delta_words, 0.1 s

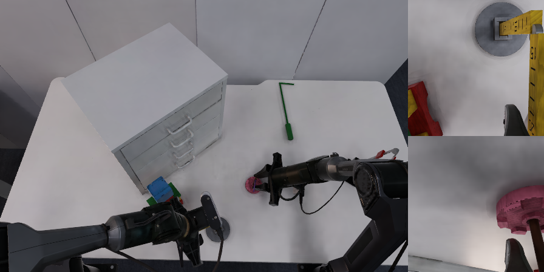R 170 846 292, -60 79 13, -19 1 -98, 34. L -31 742 120, 23 97 9, 37 0 -93, 33. Camera 892, -1 88 48, 100 1 0

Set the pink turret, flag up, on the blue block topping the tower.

R right 17 up 22 near 3 tipaway 3 ccw 1 open 1 L right 7 up 1 away 4 tipaway 4 tipright 10 open 1
